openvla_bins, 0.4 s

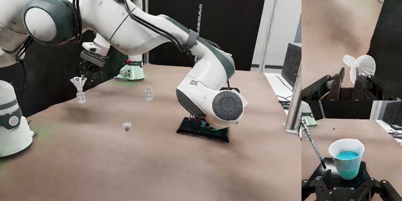R 250 77 794, 21 20 96, 97 9 -23, 88. L -363 -109 1122, -47 83 30, -88 -43 -18, 34. Camera 430, 0 -93 -36

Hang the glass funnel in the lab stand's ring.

114 122 103 111 152 181 183 128 128 128 128 128 129 0
